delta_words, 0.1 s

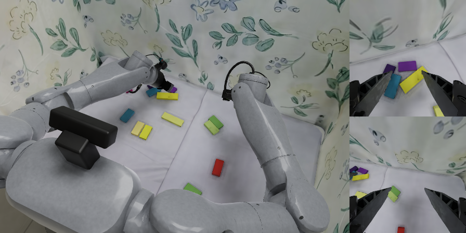R 234 842 614, 15 84 52, 96 -1 -26, 78. L -44 975 790, 33 85 42, 77 1 -64, 68. Camera 1032, 0 84 55, 100 0 0

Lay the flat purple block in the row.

L right 12 down 3 away 9 tipnear 1 ccw 4 close 1
